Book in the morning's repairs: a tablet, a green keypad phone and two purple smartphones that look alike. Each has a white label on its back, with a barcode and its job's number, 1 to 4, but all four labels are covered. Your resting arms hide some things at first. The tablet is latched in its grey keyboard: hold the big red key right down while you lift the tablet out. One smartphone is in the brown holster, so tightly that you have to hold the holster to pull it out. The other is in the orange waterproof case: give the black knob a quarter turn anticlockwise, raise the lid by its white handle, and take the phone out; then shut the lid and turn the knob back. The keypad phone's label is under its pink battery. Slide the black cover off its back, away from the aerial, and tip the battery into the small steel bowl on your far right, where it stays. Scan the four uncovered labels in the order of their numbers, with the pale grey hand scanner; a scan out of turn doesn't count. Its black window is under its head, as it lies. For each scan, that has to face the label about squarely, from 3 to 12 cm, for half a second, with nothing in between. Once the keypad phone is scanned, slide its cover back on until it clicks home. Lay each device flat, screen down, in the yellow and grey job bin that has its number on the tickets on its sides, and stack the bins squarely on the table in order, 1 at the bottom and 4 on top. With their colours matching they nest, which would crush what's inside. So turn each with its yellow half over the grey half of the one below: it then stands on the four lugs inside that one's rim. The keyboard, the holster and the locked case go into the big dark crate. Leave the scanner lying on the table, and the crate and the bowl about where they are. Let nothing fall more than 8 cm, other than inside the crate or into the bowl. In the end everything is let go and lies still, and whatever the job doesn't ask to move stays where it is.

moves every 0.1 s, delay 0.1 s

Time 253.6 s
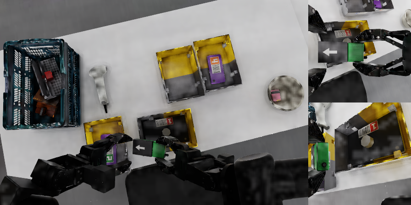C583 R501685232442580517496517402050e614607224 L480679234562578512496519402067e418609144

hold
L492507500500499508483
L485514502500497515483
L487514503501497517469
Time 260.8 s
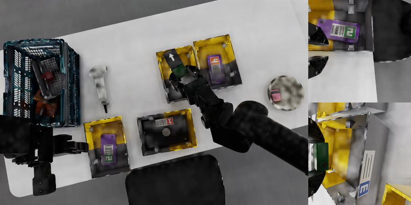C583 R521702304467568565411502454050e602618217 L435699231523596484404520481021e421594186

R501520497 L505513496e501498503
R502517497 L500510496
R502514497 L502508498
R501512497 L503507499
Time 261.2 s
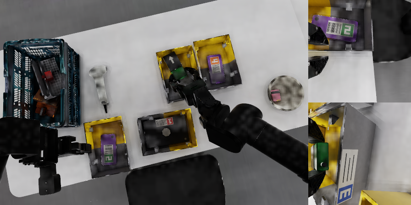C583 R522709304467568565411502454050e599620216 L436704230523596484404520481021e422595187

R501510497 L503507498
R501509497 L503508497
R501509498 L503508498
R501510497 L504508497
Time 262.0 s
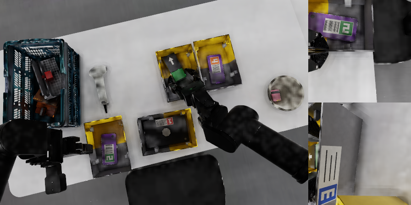C583 R521713304467568565411501454057e596621216 L438708230524596484404520480003e423596187

R502502498
R502502498
R502502499
R501501499
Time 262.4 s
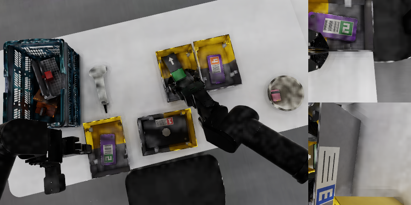C583 R522713304467569565411502454058e597621216 L437708230523596484404519481003e422595187

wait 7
R500479500 L503486500500498499498
R501457499 L505471500500495500498
R510452498502499502500 L509467501500489500498
R519460494502498502500 L515470500500484500498
R531477488501498501500 L519479498500484500498
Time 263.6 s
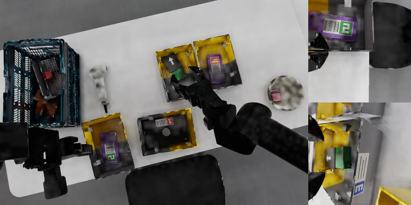C583 R525700302467568565412502453058e607617216 L442697230525596486407520469003e417593181

R530484487502498502500 L520486497500487501498
R530490487501498501500 L521489498500489500498
R529491486501498501500 L519492498501489500498
R531488488502498501500 L516495499500488501498
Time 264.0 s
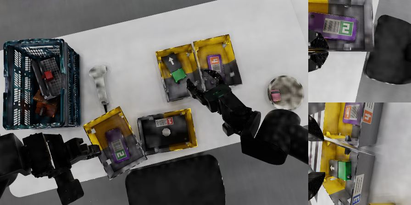C583 R537693297464567565413501451058e622612212 L450692230528596492415520451003e412593171

R533489486501498501500 L518496497500488500498
R519493492 L511497499500494500498
R519493492501498501500 L511498498500494500498
R524489489501498502500 L516498501500489500498
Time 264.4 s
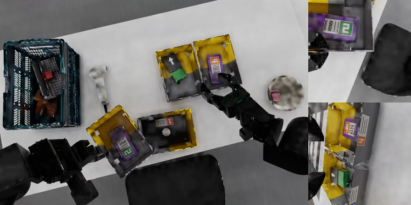C583 R548690293462565565414501449058e633606207 L457691230528596495423520439003e410593165

R534490488501498500500 L521498498500488500498
R531489487501498501500 L521498498500489500498
R532489487501498501500 L522498498500489500498
R533490486501498501500 L522498498500489500498
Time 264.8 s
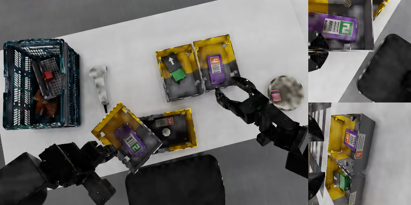C583 R560685288459564565416501446058e643597203 L465690230529596501435520427003e410595161

R522493491 L514499498500493500498
R522494491501499500500 L516499499500492500498
R525489489501498501500 L520499501500488501498
R529492488501498500500 L525498499500489500498
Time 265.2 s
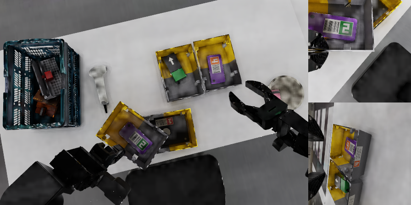C583 R570682284457562565417500444058e649587200 L472691230528596505446520418003e411597159

R529492487501498501500 L524498498500489500498
R530492485501497501500 L523498499500488500498
R533492485 L525498499500489499498
R520497490 L529498499500487500498
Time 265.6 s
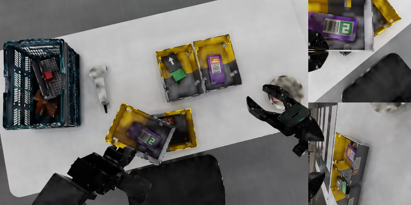C583 R582677280454560565419500442058e654577198 L481690230527596509462519410003e414603159

R506501495 L533498500500483500498
R498500499 L538498497500482499498
L535499496500483499498
L533499497500484499498
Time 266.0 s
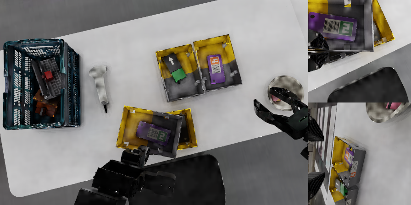C583 R586677278454561565419501442058e655573198 L494690231523596516485520403003e423612161

L530498497500486499498
L525498497500489500498
L519498498499492500498
L515498499499494500498
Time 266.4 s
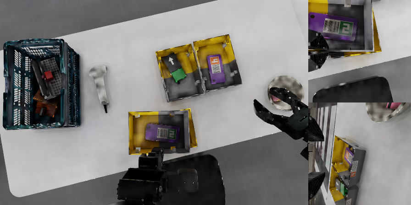C583 R586677278454561565419501441058e655573198 L505690230520596520504520402003e434620164

L510498502501494500498e517510501
L509498502501495500498e515509499
L507499499499496500498
L506498500500496500498
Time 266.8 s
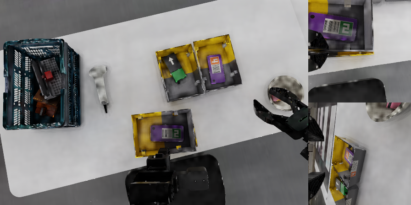C583 R586677278454561565419501441058e655573198 L509689230519596521511519403003e441624165

L506498502501496500498
L507498502500497500498
L505499501e512507495
L501499502e508506493
